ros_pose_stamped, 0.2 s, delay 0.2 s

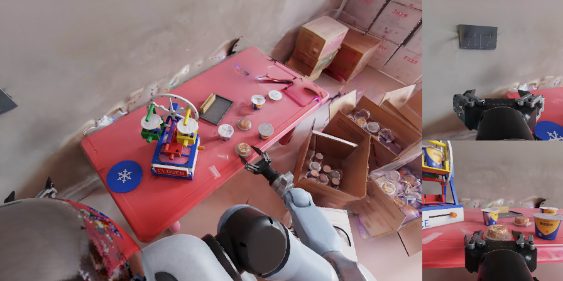R 297 -533 21, 100 0 -9, 0 -100 0, 75. L 532 191 220, 94 -17 -28, -17 -98 4, 104. Camera -22 -100 883, 44 -33 -83, -59 -81 0
right_pose: {position: {x: 0.2970, y: -0.5329, z: 0.0209}, orientation: {x: -0.737, y: 0.001, z: -0.676, w: 0.000}}
right_gripper: {position: 0.0748}
left_pose: {position: {x: 0.5323, y: 0.1911, z: 0.2195}, orientation: {x: 0.798, y: -0.058, z: 0.597, w: 0.066}}
left_gripper: {position: 0.1036}

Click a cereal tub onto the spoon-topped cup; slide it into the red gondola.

right_pose: {position: {x: 0.3105, y: -0.5345, z: 0.0169}, orientation: {x: -0.737, y: 0.001, z: -0.675, w: -0.001}}
right_gripper: {position: 0.0762}
